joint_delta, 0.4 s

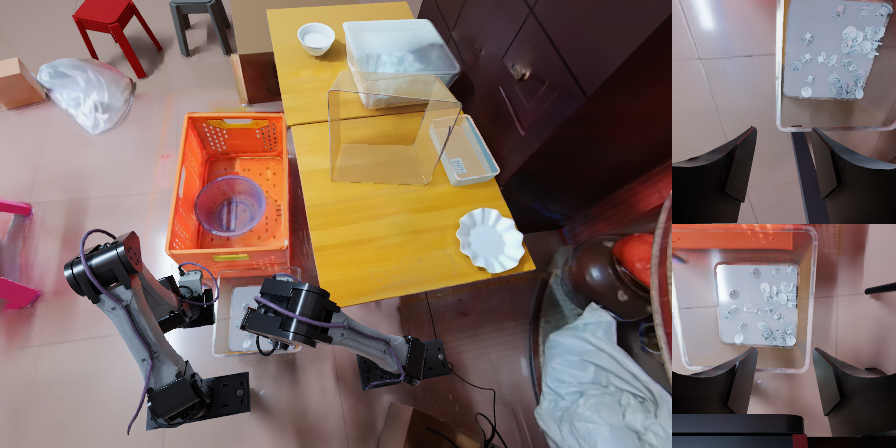R joints 66 145 52 19 33 65, 199 47 -197, 60 -2 -80, -7 -100 -3, 63. L joints 20 147 32 41 11 20, 223 288 -215, 33 -9 -94, -5 -100 8, 60. Camera 2 -6 844, 41 -14 -90, -16 -98 8

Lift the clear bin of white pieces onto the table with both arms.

R488749535752517492494 L521707626601530532497
